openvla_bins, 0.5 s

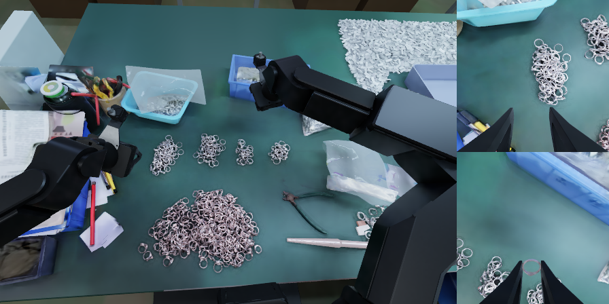R 98 -134 620, -14 23 96, 93 -29 21, 19. L -241 5 523, 13 -3 99, 94 32 -11, 37. Base. Camera 583, 6 -47 -88

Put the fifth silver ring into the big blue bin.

137 83 142 138 130 142 0 128 128 128 128 128 128 98 128 128 128
